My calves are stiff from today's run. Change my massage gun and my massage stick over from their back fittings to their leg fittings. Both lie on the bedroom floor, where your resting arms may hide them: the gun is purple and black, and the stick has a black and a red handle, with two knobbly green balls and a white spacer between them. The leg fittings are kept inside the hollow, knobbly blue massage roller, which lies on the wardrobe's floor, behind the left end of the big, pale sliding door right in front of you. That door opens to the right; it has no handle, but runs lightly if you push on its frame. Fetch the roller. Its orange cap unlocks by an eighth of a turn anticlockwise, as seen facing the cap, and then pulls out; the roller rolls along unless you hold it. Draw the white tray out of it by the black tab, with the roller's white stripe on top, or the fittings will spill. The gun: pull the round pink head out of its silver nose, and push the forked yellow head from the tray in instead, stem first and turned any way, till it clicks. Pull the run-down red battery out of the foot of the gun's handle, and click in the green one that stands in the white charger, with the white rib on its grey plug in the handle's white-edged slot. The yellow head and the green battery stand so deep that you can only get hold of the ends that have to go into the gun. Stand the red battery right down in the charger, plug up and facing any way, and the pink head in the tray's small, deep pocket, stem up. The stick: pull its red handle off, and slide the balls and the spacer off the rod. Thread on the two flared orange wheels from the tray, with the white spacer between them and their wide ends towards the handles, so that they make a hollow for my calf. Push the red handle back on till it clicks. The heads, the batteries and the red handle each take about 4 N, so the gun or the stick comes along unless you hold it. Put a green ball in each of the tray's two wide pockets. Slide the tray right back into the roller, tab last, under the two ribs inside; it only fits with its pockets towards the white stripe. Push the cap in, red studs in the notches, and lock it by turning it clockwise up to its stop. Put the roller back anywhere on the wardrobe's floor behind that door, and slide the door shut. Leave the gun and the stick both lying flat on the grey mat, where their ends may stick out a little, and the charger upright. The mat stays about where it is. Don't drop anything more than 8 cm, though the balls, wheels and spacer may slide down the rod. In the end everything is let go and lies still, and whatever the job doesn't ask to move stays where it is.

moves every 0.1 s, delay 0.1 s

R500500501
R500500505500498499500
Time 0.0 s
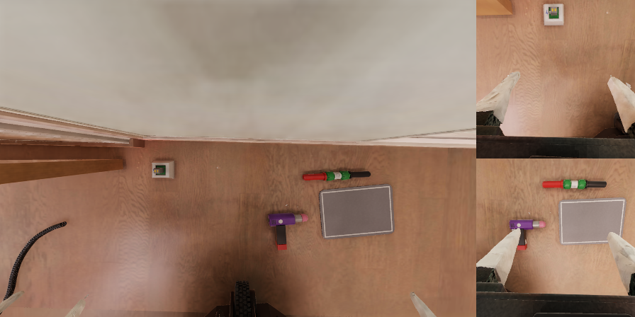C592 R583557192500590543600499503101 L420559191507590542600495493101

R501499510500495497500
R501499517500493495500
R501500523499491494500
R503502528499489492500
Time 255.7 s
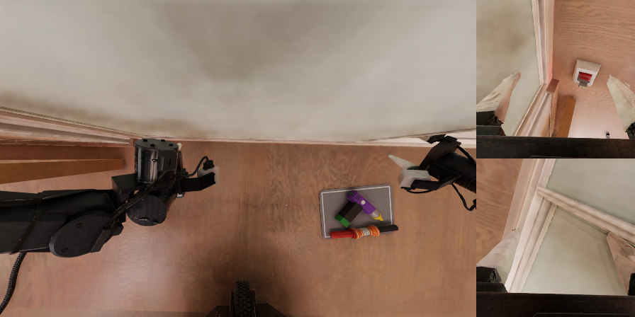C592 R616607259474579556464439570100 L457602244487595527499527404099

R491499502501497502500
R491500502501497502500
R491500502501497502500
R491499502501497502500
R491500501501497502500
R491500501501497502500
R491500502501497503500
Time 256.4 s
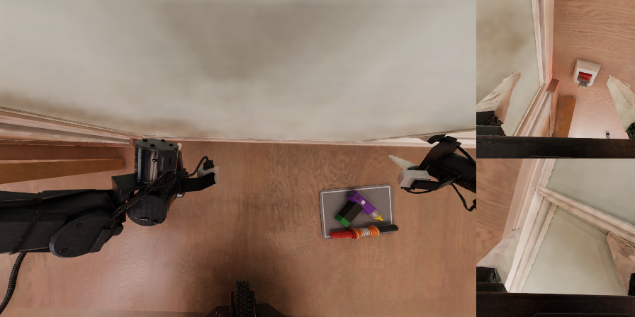C592 R616607259474579556464438570100 L457602244487595527499527404099

R491499502500497503500
R491500501500497503500
R491500501500497503500
R491499502501497502500
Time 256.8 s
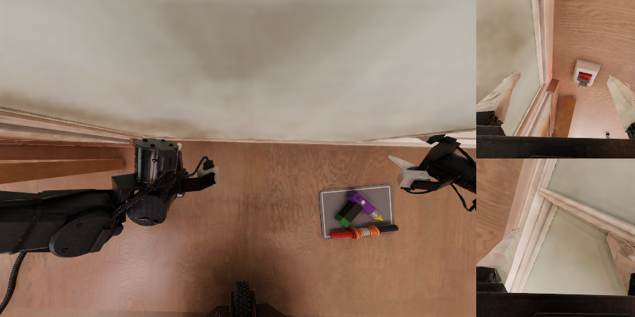C592 R616607259474579555464439570100 L457602244487595527499527404099

R491499501501497502500
R498498491499497501500
R505497481497497500500
R509496472494498499500
R513496472493500496500
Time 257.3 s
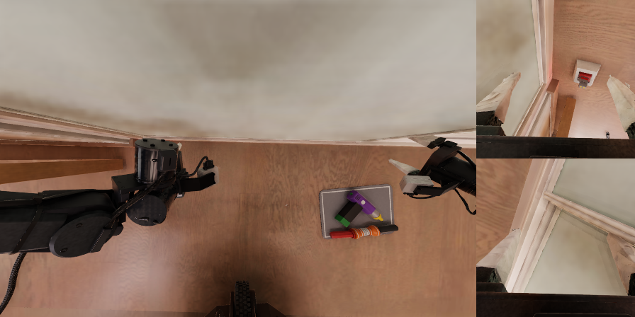C592 R616607256471580553463439570100 L457602244487595527499527404099

R516496477494502495500
R515495481495503495500
R513496483496503495500
R511496485496503496500
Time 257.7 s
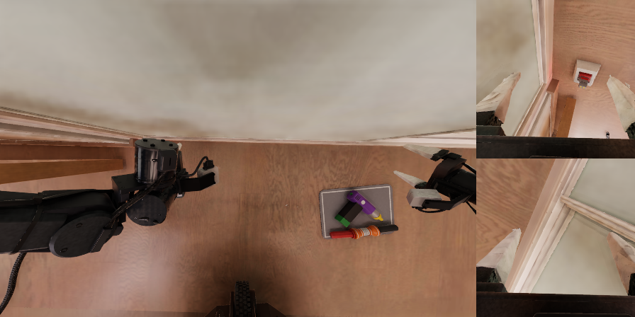C592 R618605246472584546459446574100 L457602244487595527499527404099

R510497487496503496500
R510497489497502496500
R509498492497502497500
R510498492498502497500
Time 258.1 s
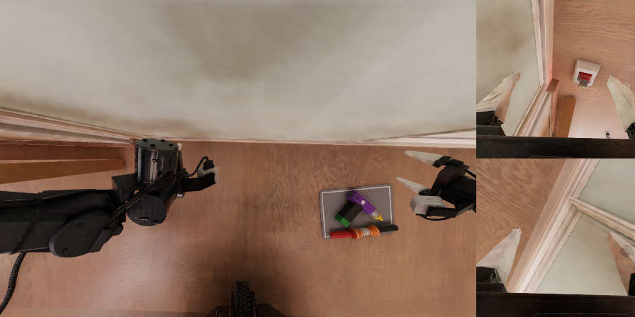C592 R619605242474586543458450576100 L457602244487595527499527404099

R509498493498502497500
R510498492498502496500
R509498493498502496500
R509498495498503497500
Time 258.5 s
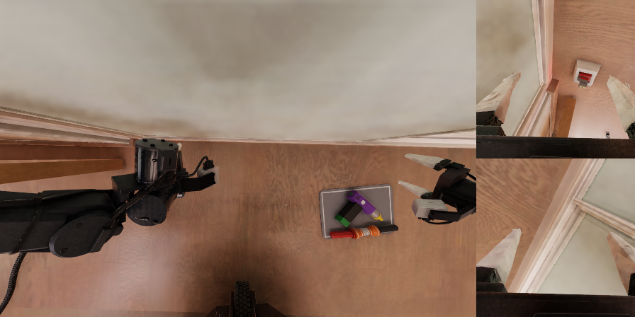C592 R619604240474588541457452577100 L457602244487595527499527404099

R509499497499503497500
R509499499500502497500
R509499498500502497500
R508499498499502498500
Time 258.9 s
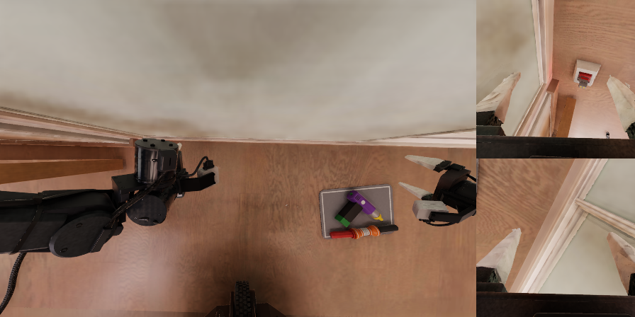C592 R619604239475588540457453577100 L457602244487595527499527404099

R508499498499503498500
R506500499
R504500500
R502500500
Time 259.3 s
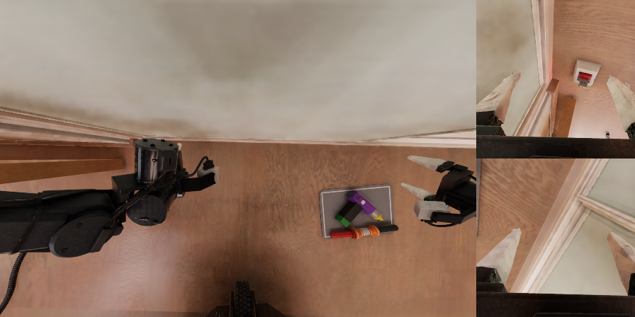C592 R621604238477589540458454578100 L457602244487595527499527404099

hold
hold
hold
hold
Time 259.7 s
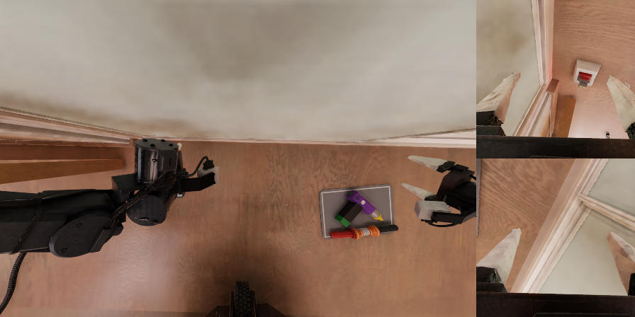C592 R621604238478589540458454578100 L457602244487595527499527404099

hold
hold
hold
hold
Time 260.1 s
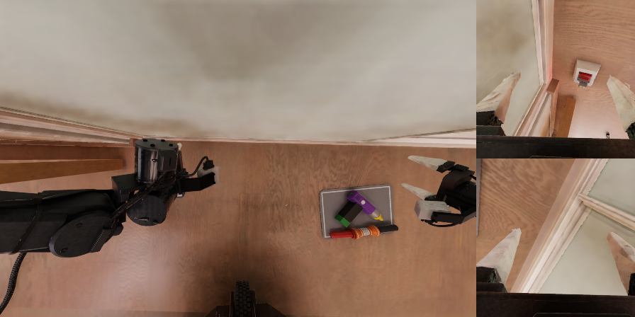C592 R621604238478589540458454578100 L457602244487595527499527404099

hold
hold
hold
hold
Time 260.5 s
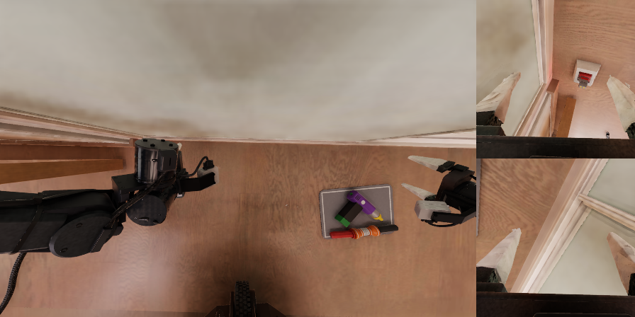C592 R621604238478589540458454578100 L457602244487595527499527404099

done
